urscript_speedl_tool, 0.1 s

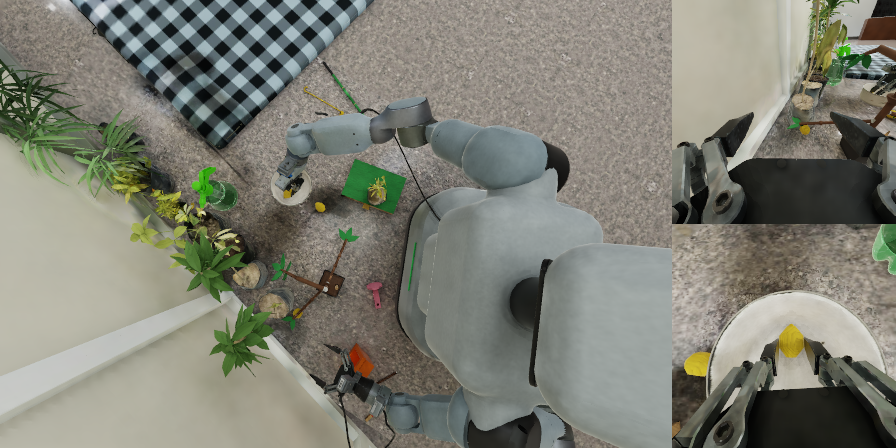R -201 1219 195, -27 86 -42, -83 1 55, 35. L -72 1020 -371, -87 28 41, 43 2 90, 101. Camera 1251, -1 100 6, 100 1 0

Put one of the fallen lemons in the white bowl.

speedl(in_tool([-0.009, 0.004, 0.023, 0.00, 0.00, 0.00]), a=5) # right
rq_move(185) # right
speedl(in_tool([0.000, 0.000, 0.000, 0.00, 0.00, 0.00]), a=5) # left
rq_move(0) # left
